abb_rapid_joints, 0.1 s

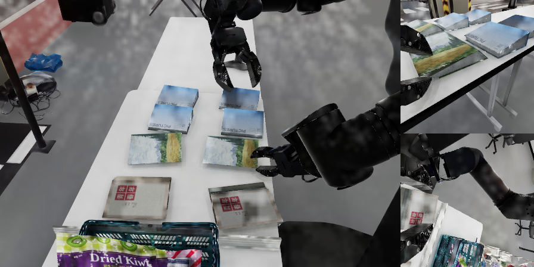R joints -40 -56 39 -112 -27 20 82, 356 -106 341, -29 74 -60, 93 37 0, 60. L joints 119 176 48 -104 21 63 35, 279 -135 43, 56 -56 -61, -44 42 -79, 38. Camera 443 616 764, 2 -78 -63, -100 -3 0
T_ROB_R: MoveAbsJ [-40.1,-55.7,38.8,-111.7,-26.7,19.7,81.7], vmax, fine, tool0;
T_ROB_R: g_MoveTo 60.5;
T_ROB_L: MoveAbsJ [118.8,175.8,48.4,-104.1,21.4,62.7,35.2], vmax, fine, tool0;
T_ROB_L: g_MoveTo 38.3;

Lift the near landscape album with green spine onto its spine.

T_ROB_R: g_MoveTo 61.9;
T_ROB_L: MoveAbsJ [121.4,171.5,50.1,-107.4,12.8,65.3,35.4], vmax, fine, tool0;
T_ROB_L: g_MoveTo 38.0;
